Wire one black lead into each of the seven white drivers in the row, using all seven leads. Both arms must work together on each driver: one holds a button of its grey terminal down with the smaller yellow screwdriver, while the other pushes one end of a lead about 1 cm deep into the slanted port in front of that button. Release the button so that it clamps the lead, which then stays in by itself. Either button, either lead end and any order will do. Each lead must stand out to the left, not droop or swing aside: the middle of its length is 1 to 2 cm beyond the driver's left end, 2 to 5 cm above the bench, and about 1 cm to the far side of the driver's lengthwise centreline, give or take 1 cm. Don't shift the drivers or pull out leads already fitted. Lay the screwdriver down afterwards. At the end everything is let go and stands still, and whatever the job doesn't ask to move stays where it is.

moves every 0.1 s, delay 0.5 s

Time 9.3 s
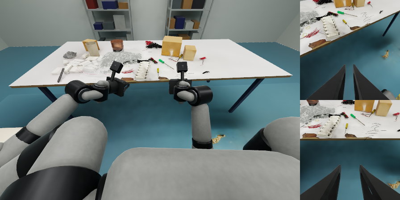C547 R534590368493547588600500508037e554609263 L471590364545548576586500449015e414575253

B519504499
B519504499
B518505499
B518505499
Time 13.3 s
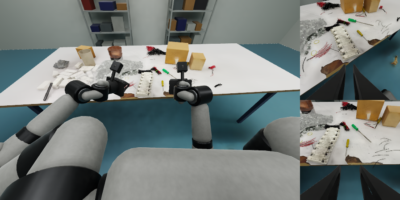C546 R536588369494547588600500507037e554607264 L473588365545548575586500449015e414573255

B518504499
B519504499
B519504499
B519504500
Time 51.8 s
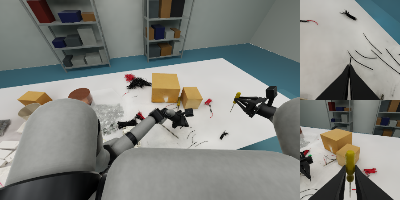C547 R615600344444518581582501557017e624530249 L563648330579560484481499402002e464603270

L501498500
hold
hold
hold
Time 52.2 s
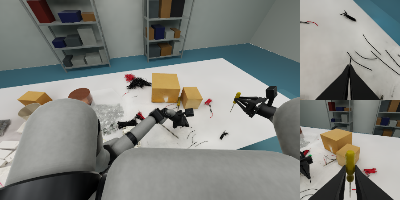C547 R615600344444518581582501557017e624530249 L564647329579559484481499402002e465603271

hold
L504503503
L509507505
L513516507
L514519509
L513516510
L509510510
L506509508
L503510507
L502509507
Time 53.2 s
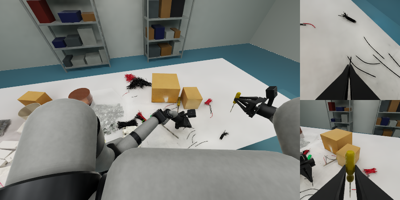C547 R615600344444518581582501557017e624530249 L569652329579558481479497402002e470603272

L499506507501498501517
L497503506501498501517
L496502506501498501512
L496503505
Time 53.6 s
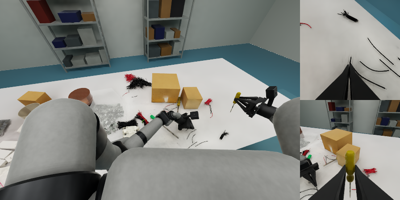C547 R615600344444518581582501557017e624530249 L574656329579558481478498402002e475603274

L496503505
L496503505
L497502503
L495499502
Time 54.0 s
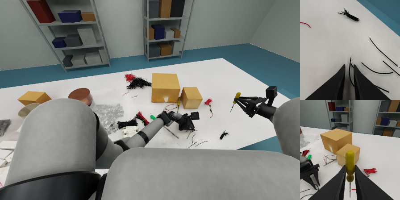C547 R615600344444518581582501557017e624530249 L575656329580557481478498402017e476603274

L493496502
L493492502
L493491502
L496493502
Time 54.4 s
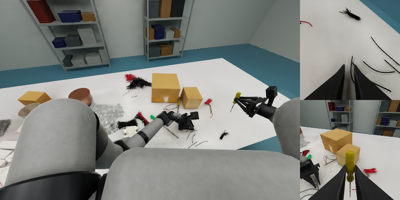C547 R615600344444518581582501557017e624530249 L574657330580558482479498402018e476603274

L498496500
L500496499
L500496499
L500496499
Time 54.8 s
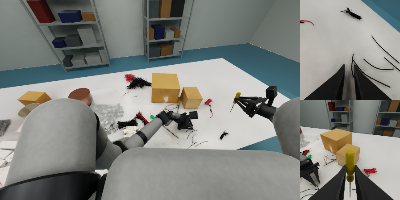C547 R615600344444518581582501557017e624530249 L572656331579558483480500402018e475603274

L500496499
L500497500
L500498500
hold
hold
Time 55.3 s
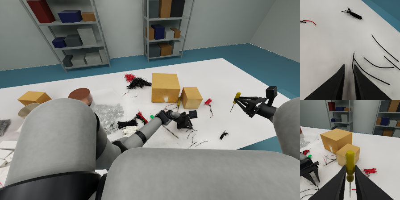C547 R615600344444518581582501557017e624530249 L572655332580558484480499402018e474603274

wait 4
L497502498
L495505496
L495508495
L497505497
L501506497
L503508497
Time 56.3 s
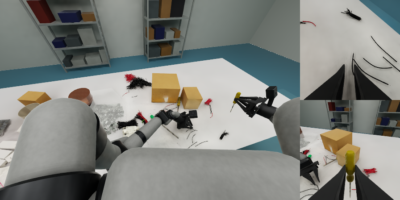C547 R615600344444518581582501557017e624530249 L572655332580558483480499402018e473603274

L503508497
L503506498
L503505499
L501506499
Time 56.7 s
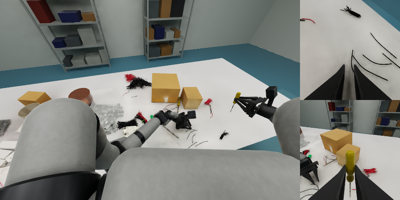C547 R615600344444518581582501557017e624530249 L570656332579559483479500402018e473603274

L501506499
L501505500
L500505499
L500505499
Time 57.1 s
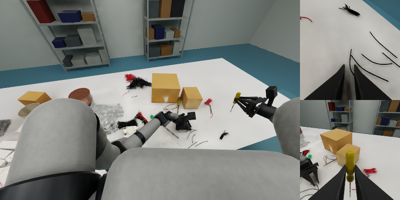C547 R615600344444518581582501557017e624530249 L570658331579558482479499402018e473603274

L500505499
L499505499
L499504498
L499503498
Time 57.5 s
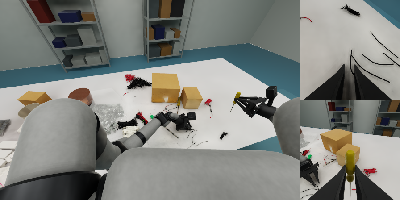C547 R615600344444518581582501557017e624530249 L571658331579558482479499402018e474603274

L500501498
L500501498
L500502498
L500501498
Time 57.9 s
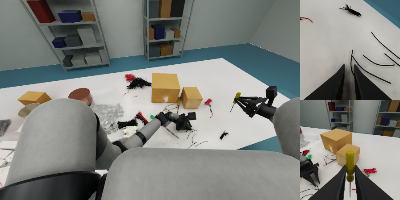C547 R615600344444518581582501557017e624530249 L571658331580558483479500402018e474603274

hold
L499501499
L499501499
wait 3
L499501499500500501495
L499501499500500501495
L498501500500499501493
L498501501500499501495
L498501501500499501495
L498501501500500501495
L497501501500500501495
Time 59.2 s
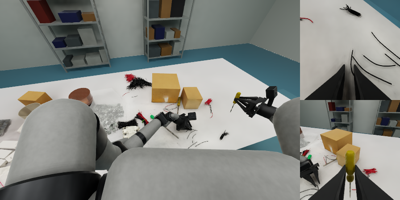C547 R615600344444518581582501557017e624530249 L571658331580558483479500402014e474603273

L497501501
L497502500
L497501501
L497498501500500501506
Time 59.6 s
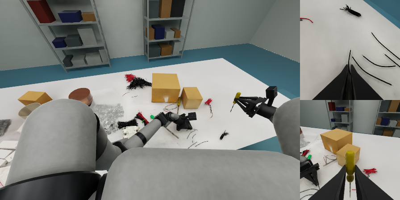C547 R615600344444518581582501557017e624530249 L572658331580558483480500402004e474603273

L498495500
L497489501
L498484501
L495475498
L492466495
L491470494500502497500
L492481494
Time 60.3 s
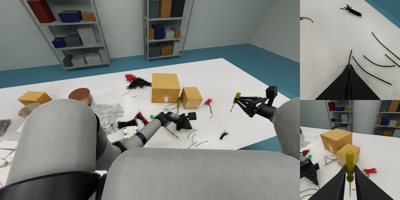C547 R615600344444518581582501557017e624530249 L571658331579559484481499402002e473603273

L494485494
L497483496501501497500
L499484497501501497500
L499485496500501497500
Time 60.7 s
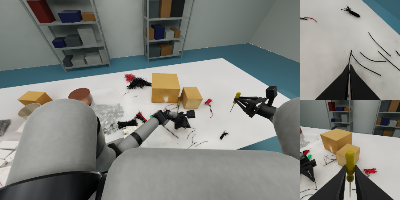C547 R615600344444518581582501557017e624530249 L566652330579560485482499402002e468603271

L499485496500501497500
L500485496500502497500
L501487497499502497500
L504487497499502497500
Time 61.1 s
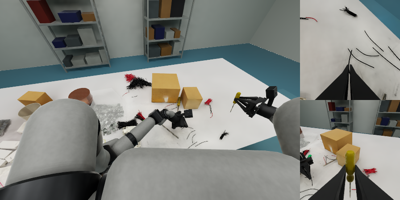C547 R615600344444518581582501557017e624530249 L562650329578561485482500402002e464603270

L505487499500501497500
L506487499501501497500
L505488499500501497500
L505488499500501497500
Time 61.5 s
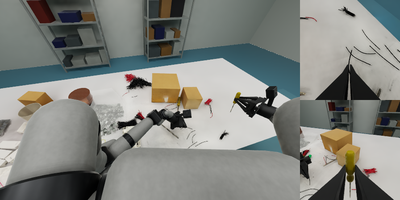C547 R615600344444518581582501557017e624530249 L560649328578561485481500402002e461603269

L504490500
L503493501
L501496500
L501497500
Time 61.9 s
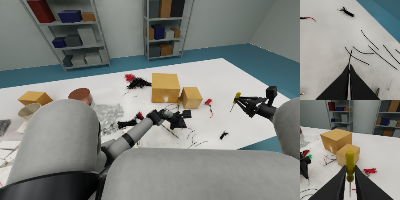C547 R615600344444518581582501557017e624530249 L560649328578560484481499402002e461603269

L501497501
L500498500
hold
hold
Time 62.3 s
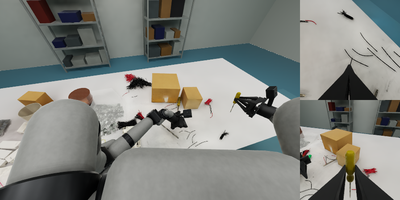C547 R615600344444518581582501557017e624530249 L560647327579559484481499402000e461603269

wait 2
L504502503500501500518
L508505506500500500518
L512510507500500501512
L512510507
L511508506
L509506505
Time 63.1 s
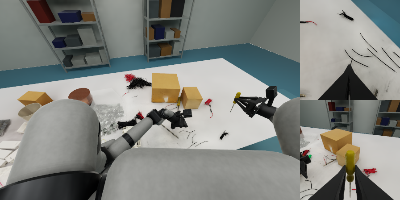C547 R615600344444518581582501557017e624530249 L561647327579558483480499402006e462603269

L507506506
L505504505
L505504504
L505505503
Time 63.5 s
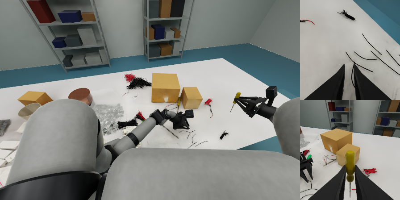C547 R615600344444518581582501557017e624530249 L565651328579558482480497402017e466603270

L505506503
L505506503
L503504502
L501501502
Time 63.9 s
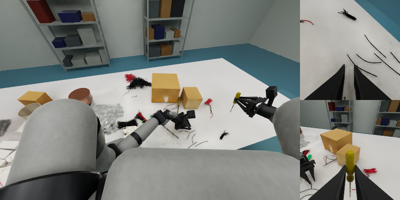C547 R615600344444518581582501557017e624530249 L568653329579558482479497402017e469603272

L500501502
L500501502
L500501502
L500501502
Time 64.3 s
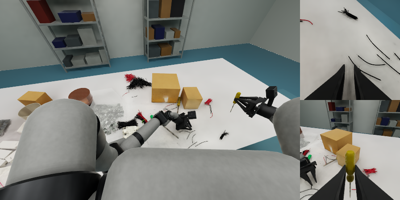C547 R615600344444518581582501557017e624530249 L570654329579558482480497402017e471603272

hold
hold
hold
hold
hold
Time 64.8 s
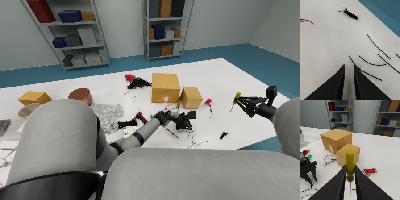C547 R615600344444518581582501557017e624530249 L569655330579559483480498402017e471603272

hold
L497496501
L495492501
L491484501
L487478501
L489482500
L492488498
L496494496
L498496497
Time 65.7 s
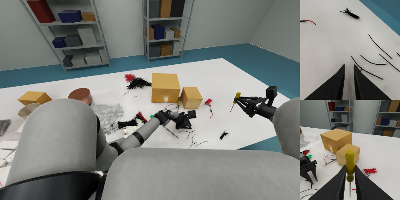C547 R615600344444518581582501557017e624530249 L568652331579559485481500402017e470603272

L499497497
L500497497
L499497497
L499497497
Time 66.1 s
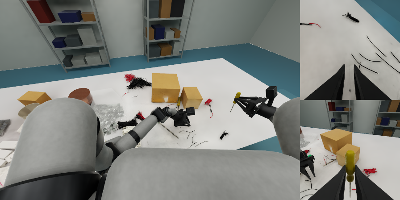C547 R615600344444518581582501557017e624530249 L565647332579559485481500402017e467602272

L500498498
L500498499
hold
hold
hold
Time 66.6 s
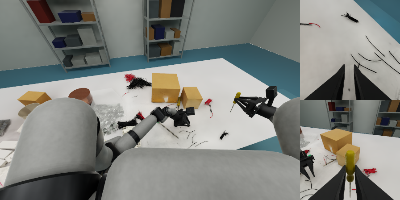C547 R615600344444518581582501557017e624530249 L565647331579559484480499402017e466602272

hold
B502495497
B503490494
B505486491
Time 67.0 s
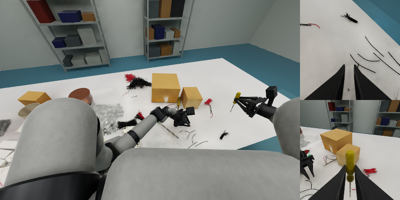C547 R615600344444518581582501557017e624530249 L565647331579559483480499402017e466602272

B506483491
B506482490
B506482490
B506482490
B506482490
B505482490
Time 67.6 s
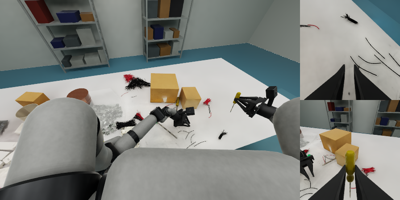C546 R613597347445518582583501555017e620527252 L563644335579559482478499402017e463600278

B505482491
B505483490
B506483490
B506483490
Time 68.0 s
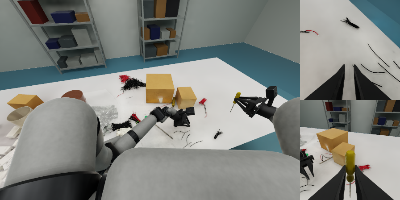C546 R616598347444518581582501557017e624528252 L566645334579559483480499402017e466600276

B506482490
B506482491
B506482491
B506482490
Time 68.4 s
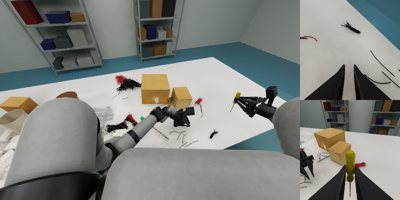C546 R614598349444518581582501557017e623528254 L564645336579559483480499402017e465600278

B506483490
B505483490
B505483490
B505482490
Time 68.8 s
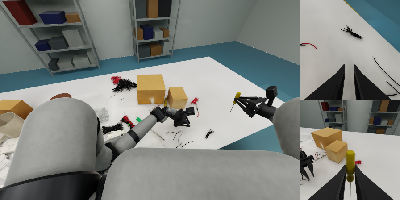C547 R611598348443518580582501558017e620528253 L561645335579559484481499402017e462600276

B506482491
B506482491
B504487493
B502491496
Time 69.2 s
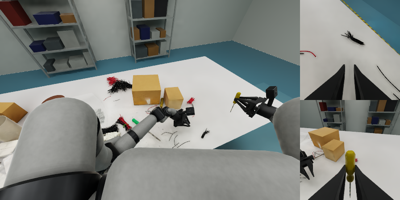C546 R613597348445518581583501556017e621527253 L563644336579559482479499402017e463599278

hold
hold
hold
hold
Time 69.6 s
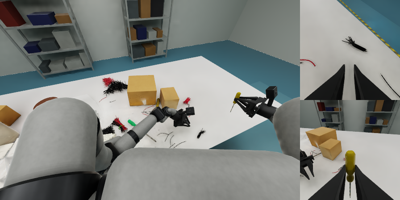C547 R614601348444518581582501557017e621531253 L564648336579559483480499402017e464603277

R492499500 L496499498500497500500
R484498500 L493499495500495500500
R472498499 L488501491500491500500
R467497499501500500490 L483504488499488500500
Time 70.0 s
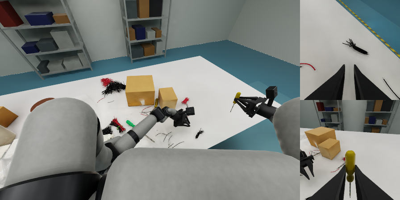C546 R608598345444518581582501557017e617529250 L559646332579559483480499402017e459601273

R467496500 L483503487499488500500
R467496500 L483503486500488501500
R465496501 L482502486500487501500
R466496500 L481503486500487500500
R473496501 L478504483499485500500
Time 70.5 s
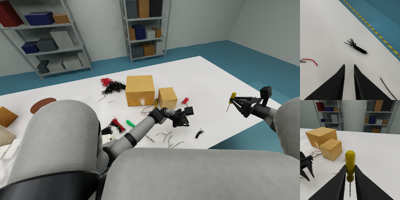C546 R601599345444518581583501556017e617528250 L555644331581558490488500401017e456602269

R479497500 L473503482499482501500
R489498501 L473503479499481501500
R495498501 L473503479499481501500
R499498501 L472503479499481501500
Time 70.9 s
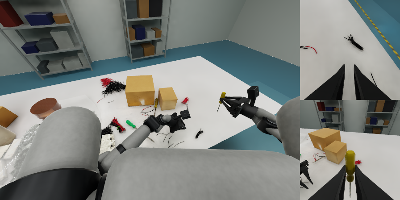C546 R588598345445518581583500556017e616527249 L549643326581558504505500400017e449605258

L472503479499481501500e489491460
L472503479499481501500e490489462
L472503479499481501500
L473502478499481501500
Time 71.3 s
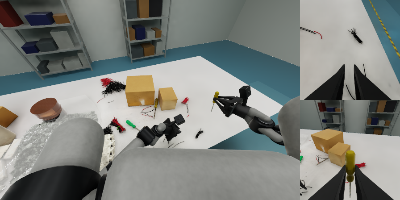C546 R581598345444518581582500557017e616528250 L538642319578557526532500405017e444605240

L474502477499482500500e451470514
L477507489501486503500
L484512498501488503500
L499515505500493501500
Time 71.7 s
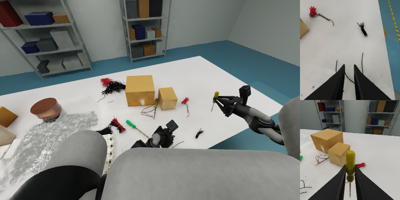C546 R581597345445518581583500556017e616528250 L527642313568558546556500417017e438601227

L505519509499496501500
L507514513
L506508513
L507507508
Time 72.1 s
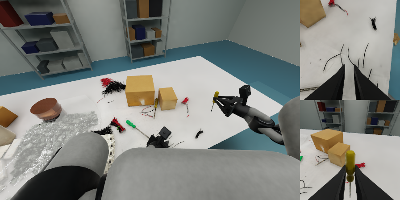C546 R580597345445518581583500556017e616528250 L519643307557558559573499431017e431596226

L505505505e512505496
L504504504e512505495
L503505504
L502508503
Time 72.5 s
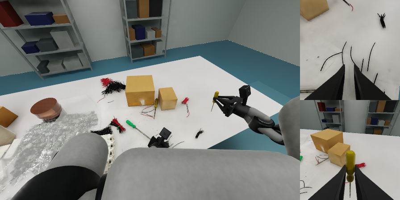C546 R580597345445518581583500556017e616528250 L521650310553559560576499435017e436600225

L502508504
L502507504
L501504504
L500501503
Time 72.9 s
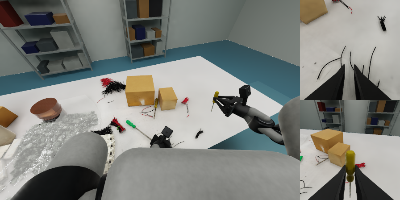C546 R580597345445518581583500556017e616528250 L524650313554558561575499434017e439602225

hold
hold
hold
hold
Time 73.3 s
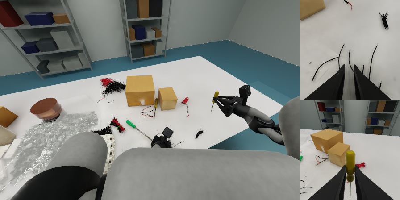C546 R580597345445518581583500556017e616528250 L525654313554559560575498434017e442603225

hold
hold
L503503503
L505505506
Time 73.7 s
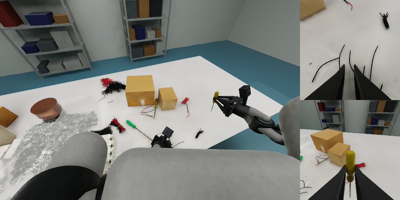C546 R580597345445518581583500556017e616528250 L525654313554559560575499434017e442603226

L505505507
L504503505
L503504503
L503505502e509502496
L502504501e509502495
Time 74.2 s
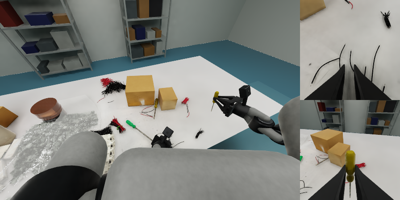C546 R580597345445518581583500556017e616528250 L525655314553559560575499434017e443604226

L501503500
L500505498
L499505498
L499506498
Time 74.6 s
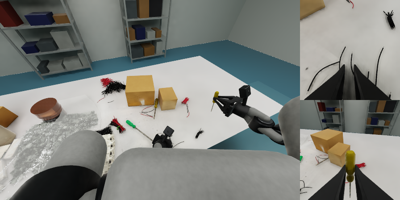C546 R580597345445518581583500556017e616528250 L527657317554558561575500434017e445605227

L498506497
L498505497
L497505497
L497505497
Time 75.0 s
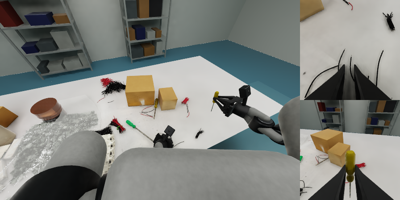C546 R580597345445518581583500556017e616528250 L528657318554557561575500434017e447606227

L497505496
L498505497
L498505497
L498505497
L497505497
L497505497
L498505497
L498505497
L497505497
L497505497
L498505497
L498505497499500501495
L497505497499500501495
L498505496498500501494
L499504495498500501495
L499504495498500501495
L500503495498500500495
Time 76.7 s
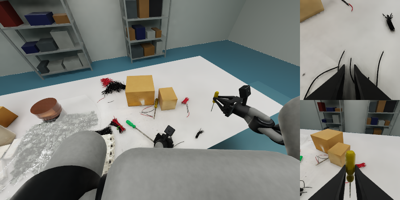C546 R580597345445518581583500556017e616528250 L528657318554557562575500434016e447606227

L500504495
L500503495
L500503495
L500503495499500501506
